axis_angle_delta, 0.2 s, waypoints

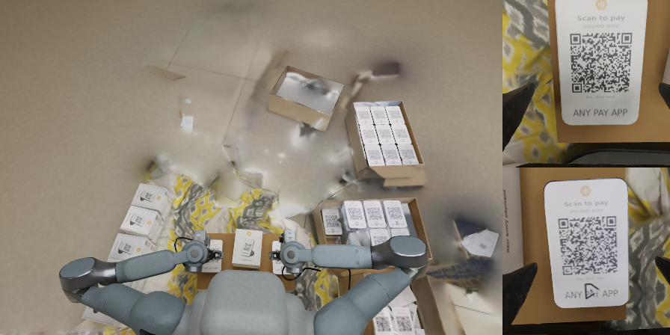R 277 -143 288, 17 0 -99, 5 -100 0, 101. L 263 198 287, 17 0 -99, 4 -100 1, 101. Camera 27 -15 1568, 48 3 -88, 5 -100 -1

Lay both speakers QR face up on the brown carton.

right position: 0.9 -1.7 1.7; rotation: 0.01 -0.67 -0.75 0.6; gripper: 10.1
left position: 0.8 1.9 1.8; rotation: 0.42 -0.79 0.44 0.8; gripper: 10.1
